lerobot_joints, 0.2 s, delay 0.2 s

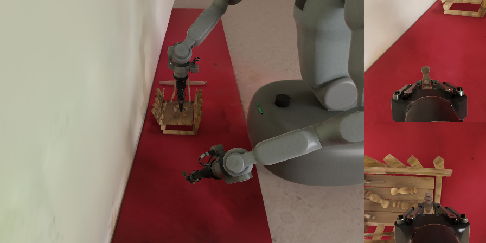R joints 12 67 -86 58 -38 38 -38, 528 -166 122, 0 0 -100, -3 100 0, 20. L joints 57 -61 -12 -64 10 0 34, 481 234 51, 53 -44 -73, -79 -58 -23, 20. Camera 485 1060 920, 2 -81 -58, -100 -3 0
{"right_j1.pos": 12.4, "right_j2.pos": 67.4, "right_j3.pos": -86.1, "right_j4.pos": 57.6, "right_j5.pos": -38.0, "right_j6.pos": 37.5, "right_j7.pos": -37.9, "right_grip.pos": 21, "left_j1.pos": 57.1, "left_j2.pos": -60.7, "left_j3.pos": -12.3, "left_j4.pos": -64.0, "left_j5.pos": 10.4, "left_j6.pos": -0.1, "left_j7.pos": 33.8, "left_grip.pos": 20}

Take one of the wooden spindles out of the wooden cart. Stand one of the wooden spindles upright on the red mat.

{"right_j1.pos": 15.9, "right_j2.pos": 66.2, "right_j3.pos": -85.8, "right_j4.pos": 64.9, "right_j5.pos": -30.9, "right_j6.pos": 33.3, "right_j7.pos": -45.4, "right_grip.pos": 0, "left_j1.pos": 57.0, "left_j2.pos": -58.5, "left_j3.pos": -6.3, "left_j4.pos": -68.7, "left_j5.pos": 22.4, "left_j6.pos": -2.3, "left_j7.pos": 27.5, "left_grip.pos": 0}
